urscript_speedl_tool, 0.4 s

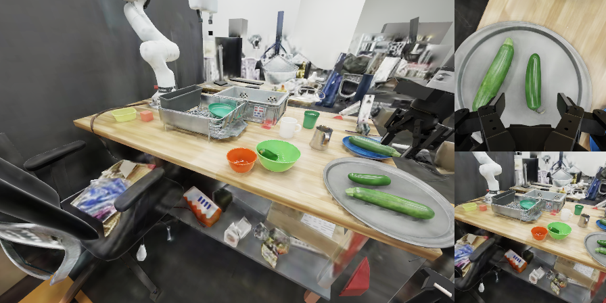R 479 241 406, -20 98 0, 5 1 100, 68. Camera 386, 1 54 84, 100 -2 0

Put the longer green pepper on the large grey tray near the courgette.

speedl(in_tool([-0.001, 0.001, 0.003, 0.01, 0.00, 0.00]), a=5)
rq_move(50)
